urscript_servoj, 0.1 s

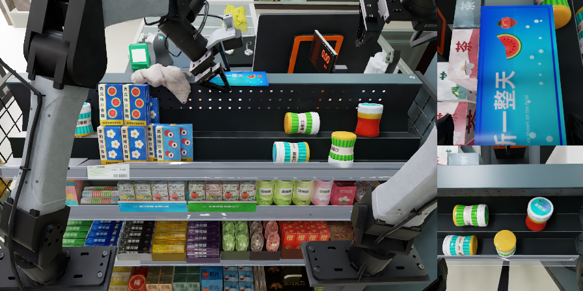R joints -13 78 97 -84 -6 -11, 276 -326 302, 44 0 -90, -2 -100 -1, 98. L joints -28 127 115 -56 37 57, 404 -44 144, -2 -66 -75, -100 3 0, 86. Camera -244 -3 551, 71 -3 -70, -3 -100 1
servoj([-0.2294, 1.3609, 1.6989, -1.4663, -0.1044, -0.1870]) # right
rq_move(0) # right
servoj([-0.4802, 2.2241, 2.0028, -0.9812, 0.6403, 0.9929]) # left
rq_move(32) # left

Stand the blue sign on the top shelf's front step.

servoj([-0.2282, 1.3582, 1.6383, -1.4575, -0.2579, -0.3083]) # right
rq_move(19) # right
servoj([-0.4783, 2.2298, 2.0068, -0.9846, 0.6459, 0.9926]) # left
rq_move(68) # left
